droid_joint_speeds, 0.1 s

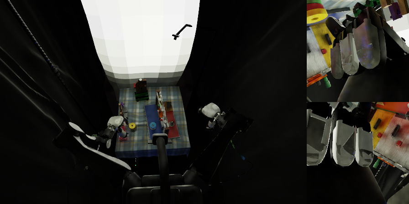R joints -95 -23 50 9 72 -40, 362 -324 124, -6 46 -89, -94 -33 -11, 86, tips 37 132 72, 41 18 87, 26 79 3, 39 82 -12, 57 74 -22. L joints 70 -36 34 145 57 -128, 330 196 70, 0 -71 -71, 100 0 -1, 60, tips 20 -116 83, 22 -34 89, 19 -76 14, 35 -76 4, 52 -75 -7. Camera -126 46 1162, 52 -3 -85, -4 -100 1

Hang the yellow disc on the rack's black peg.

[0.00, 0.00, 0.00, 0.00, 0.00, 0.00, 0.05, 0.000, 0.000, 0.000, 0.000, 0.000, 0.000, 0.000, 0.000, 0.000, 0.000, 0.000, 0.000, 0.000, 0.000, 0.000, -0.08, -0.06, 0.03, -0.03, -0.04, 0.03, 0.30, 0.000, 0.000, 0.000, 0.000, 0.000, 0.000, 0.000, 0.000, 0.000, 0.000, 0.000, 0.000, 0.000, 0.000, 0.000]
